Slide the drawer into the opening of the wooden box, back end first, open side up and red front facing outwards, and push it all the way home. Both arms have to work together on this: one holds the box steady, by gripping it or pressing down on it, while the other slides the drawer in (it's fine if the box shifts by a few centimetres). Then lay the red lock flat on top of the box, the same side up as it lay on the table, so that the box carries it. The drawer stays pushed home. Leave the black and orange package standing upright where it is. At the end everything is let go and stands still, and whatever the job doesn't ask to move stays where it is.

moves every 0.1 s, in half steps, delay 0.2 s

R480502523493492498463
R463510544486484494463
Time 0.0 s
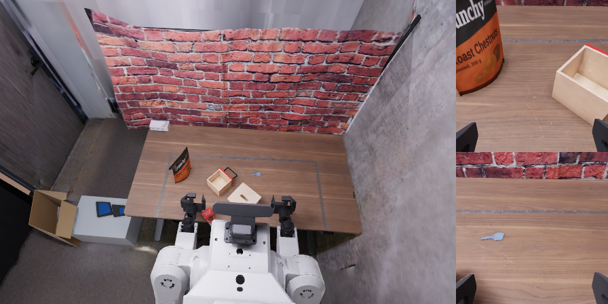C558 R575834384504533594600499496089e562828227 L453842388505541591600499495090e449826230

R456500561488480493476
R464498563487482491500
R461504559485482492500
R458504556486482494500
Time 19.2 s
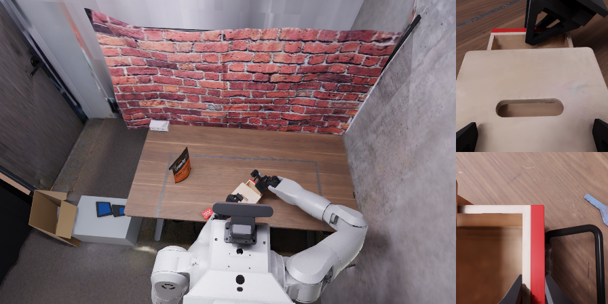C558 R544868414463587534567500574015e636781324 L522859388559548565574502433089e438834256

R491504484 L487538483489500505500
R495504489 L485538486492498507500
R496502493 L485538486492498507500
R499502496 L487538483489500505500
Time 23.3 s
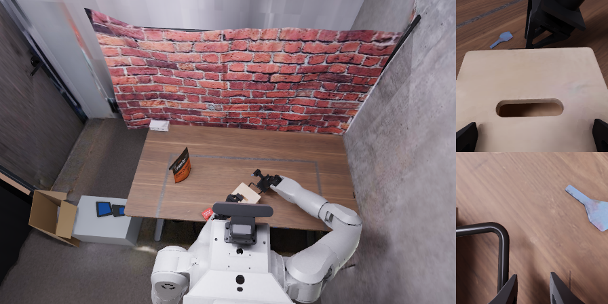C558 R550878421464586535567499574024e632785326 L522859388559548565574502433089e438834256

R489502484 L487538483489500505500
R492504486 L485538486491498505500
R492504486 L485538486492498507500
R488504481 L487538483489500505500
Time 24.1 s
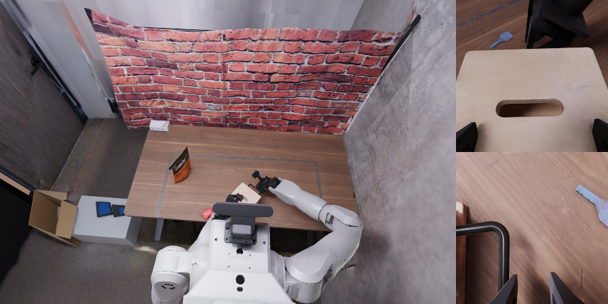C558 R548877419465586536568497573024e632785325 L522859388559548565574502433089e438834256

R491506484 L487538485489500505500
R490506486 L487538485489500505500
R490506486 L485538486491498505500
R492506488 L485538486492498507500
R490506488 L487538485490500507500
R491504490 L487538485489500505500
R512502511 L487538485489500505500
R531500535 L487538485491498505500
R531498533 L485538486492498507500
R538472549505502496500 L497504497490504507500
R546444564507502496500 L508470506490510509500
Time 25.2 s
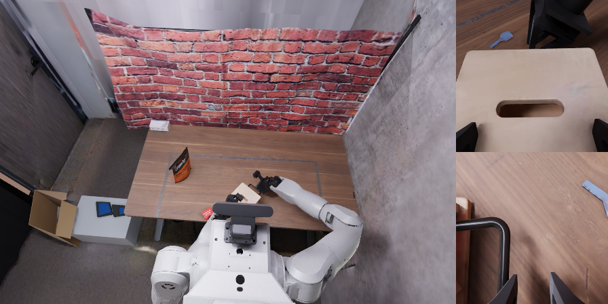C558 R550879419461587530567504575024e633784326 L522859388558548565574502433089e438834258

R548426565509504495500 L497458511495524512500
R550414569511506495500 L490452515501534512500
R539442547509504495500 L458468519504534513500
R521470529507502496500 L440484516505534515500
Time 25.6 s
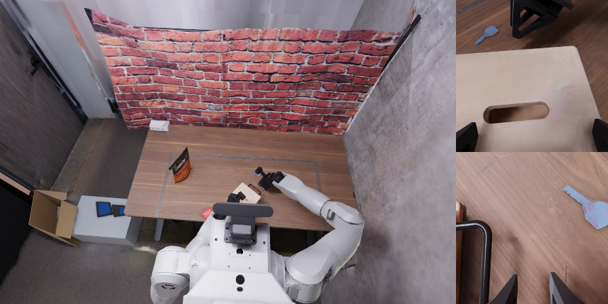C558 R554870425461587530567504574024e634781327 L524855386564556552562501422089e431833265

R514490519505502496500 L438500502502536514500
R510496514505502496500 L437506498502536514500
R511492517505502496500 L439504499502536514500
R512492519505502496500 L438506502501536516500
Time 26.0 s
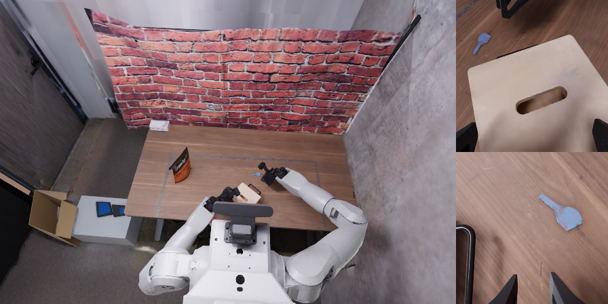C558 R556867427462587531567503574024e635779328 L514852388571560537541508409089e413828280

R511492516 L437502506503534516500
R505494511 L435500507502534514500
R504496507 L437504504502536514500
R504498505 L438504504502536514500
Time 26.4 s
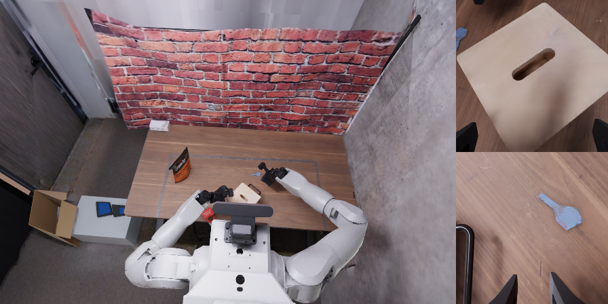C558 R556867427462587532567502574024e635779328 L504852386573566518515511402089e398820290

R504498505 L437502506502534514500
R503498503 L437500506502534514500
L437502504502534514500
L439502506502534514500
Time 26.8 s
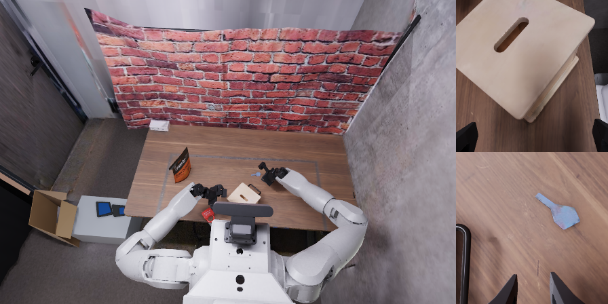C558 R557867428463587532567501574024e635778328 L494853385570572499487511401089e389812300

Re502490506 L439502506502534514500
Re502488506 L439502506502534514500
R499496502 L439502506502534514500
R499496502 L441504505502534514500
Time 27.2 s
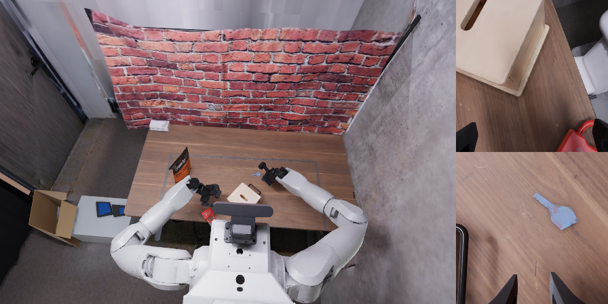C558 R557867427464587532567500574024e635778328 L483853384561577483461510408089e385806307

L443508504502534514500
R499504496 L443510504501534512500
L462506507500518508500
L468508505500516508500
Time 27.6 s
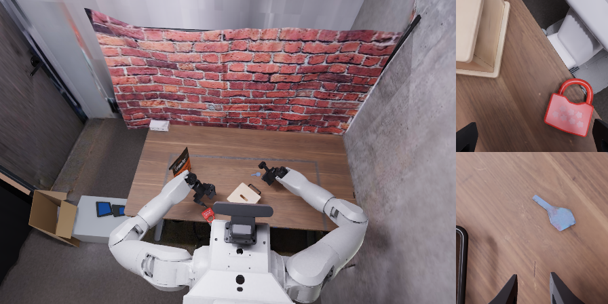C558 R557866428463587533567500574024e635777329 L473855383548582469438507422089e383802312

L466514500500520508500e487472525
L465514500500522508500e483468528
L472500510502510506500
L476496518504506505500
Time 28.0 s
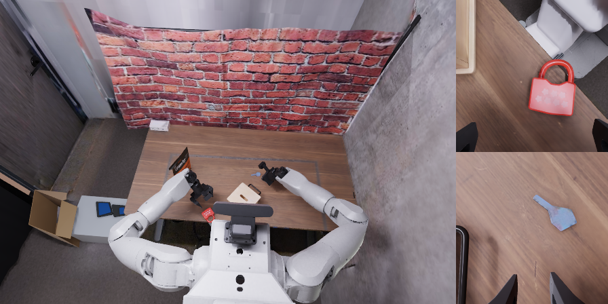C558 R557866428463587533567500574024e635777329 L468859382539584463427503432089e383799316

L480508504499510504500
L482514497499512504500e491478519
L485514498499510504500e490474522
L481504508501510504500
